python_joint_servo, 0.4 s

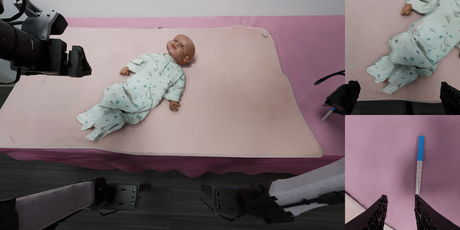R joints -47 117 89 -39 0 0, 325 -578 61, 26 -27 -93, -74 -67 -1, 34. L joints 12 83 96 -80 6 12, 305 278 268, 40 -1 -92, -4 -100 0, 94. Camera 57 2 552, 41 3 -91, 3 -100 -2
right.servo_j([-0.820, 2.047, 1.552, -0.689, -0.009, 0.008])
right.gripper.move(0.034)
left.servo_j([0.206, 1.452, 1.677, -1.392, 0.103, 0.214])
left.gripper.move(0.094)

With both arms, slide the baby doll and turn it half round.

right.servo_j([-0.556, 1.755, 1.212, -0.719, 0.000, 0.091])
right.gripper.move(0.044)
left.servo_j([0.153, 1.682, 1.688, -1.242, 0.103, 0.353])
